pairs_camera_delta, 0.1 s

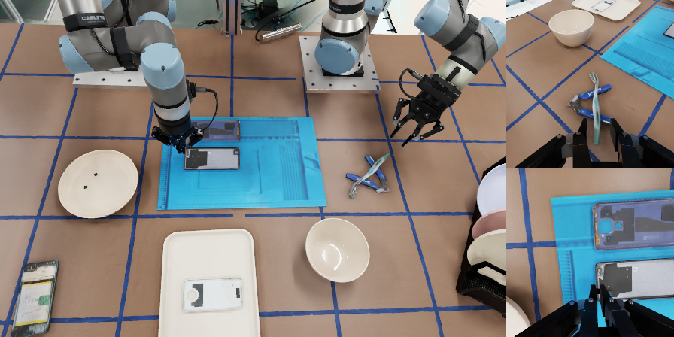R -192 -53 880, -6 47 88, 100 4 5, 7. L 393 -79 877, -50 75 43, -68 -65 34, 33. Camera 814, 7 -48 -88

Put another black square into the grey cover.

R: position x=+24 y=-11 z=+19 rotation rx=+0.1 ry=-1.2 rz=-2.3 grip=-7 | L: position x=+0 y=+0 z=+0
